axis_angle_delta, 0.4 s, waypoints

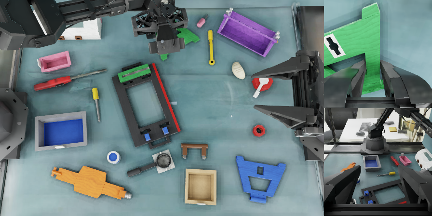R 8 -178 298, 2 100 0, 100 -2 2, 52. L 276 11 15, 3 3 -100, -21 98 2, 17. Camera -155 2 783, 26 0 -97, 1 -100 0

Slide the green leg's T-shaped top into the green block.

right position: 0.8 0.7 -0.5; rotation: 0.19 -0.98 -0.05 8.6; gripper: 2.6
left position: -1.9 -0.3 5.4; rotation: -0.45 0.77 0.46 4.7; gripper: 0.0
